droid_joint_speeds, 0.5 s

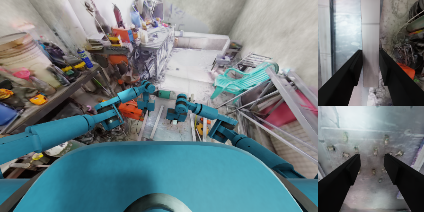R joints 144 -91 19 86 55 -102 87, 395 -126 66, -5 3 -100, 18 98 2, 42. L joints -136 -107 149 -48 -41 99 136, 485 112 52, -25 5 -97, 17 98 0, 26. Torso joints 362. Base. Camera 63 -1 755, 59 0 -81, 0 -100 0

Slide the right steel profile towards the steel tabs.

[-0.06, 0.46, 0.17, 0.18, -0.26, 0.08, -0.53, 0.42, 0.00, 0.00, 0.00, 0.00, 0.00, 0.00, 0.00, 1.00, 0.000, 0.000, 0.000, 0.000]
